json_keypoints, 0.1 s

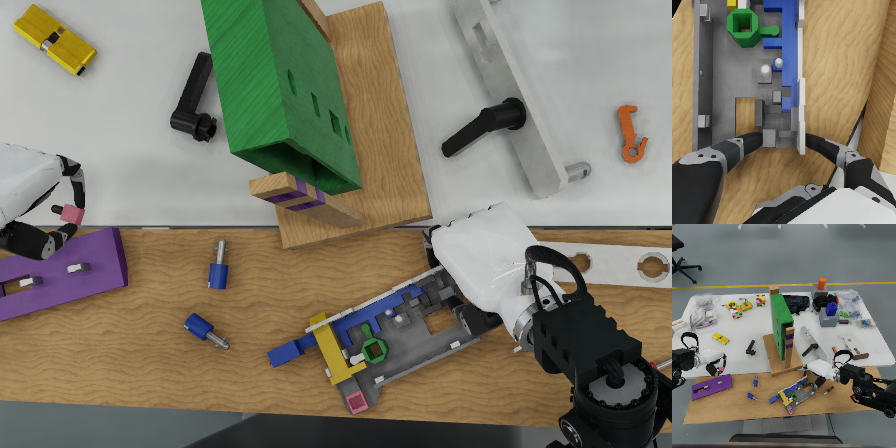R 321 -90 23, -22 37 -90, 85 53 1, 31, tips -3 110 204, -4 161 211, -13 120 143, -34 125 144, -52 130 146. L 345 293 54, -20 -22 -95, 97 -16 -17, 18, tips 11 116 205, 12 155 209, 20 119 144, 41 125 145, 59 131 146. Camera 317 -162 859, 6 22 -97, 12 -97 -21
{"right": {"points": [347.5, -134.2, 131.9, 299.1, -103.8, 23.3, 342.4, -76.7, 23.6], "thumb": [-2.9, 110.0, 204.4], "index": [-4.0, 161.4, 210.8], "middle": [-12.8, 120.2, 143.4], "ring": [-33.8, 124.5, 144.4], "little": [-51.9, 130.4, 146.2]}, "left": {"points": [368.9, 319.9, 168.4, 363.3, 290.4, 50.7, 326.6, 296.2, 57.0], "thumb": [10.6, 116.4, 204.7], "index": [12.2, 155.1, 209.1], "middle": [20.2, 119.3, 143.9], "ring": [40.6, 125.4, 144.9], "little": [58.5, 130.7, 145.6]}}

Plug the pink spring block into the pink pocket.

{"right": {"points": [347.4, -134.3, 131.9, 312.3, -95.6, 23.5, 329.3, -85.0, 23.6], "thumb": [-2.8, 109.4, 204.5], "index": [-4.0, 161.7, 210.9]}, "left": {"points": [355.4, 286.3, 174.5, 338.5, 259.8, 58.3, 319.5, 264.7, 61.6], "thumb": [10.6, 115.6, 204.9], "index": [12.2, 155.5, 209.2], "middle": [20.2, 119.3, 143.8]}}
